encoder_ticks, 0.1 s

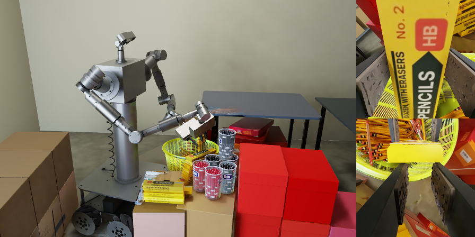R joints 145 -98 -93 -65 51 96 -109, 492 -15 666, -6 52 -85, 59 71 40, 21. L joints 72 99 -34 -93 40 48 -44, 460 35 611, 79 -43 -44, -59 -71 -38, 49. Camera 946 -1671 1414, -33 88 -34, 94 35 0
3701,937,993,1313,2630,3135,812,21,2870,3176,1659,994,2500,2591,1543,49

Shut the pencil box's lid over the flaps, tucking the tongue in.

3701,931,989,1308,2626,3136,821,22,2870,3176,1659,994,2500,2591,1543,7
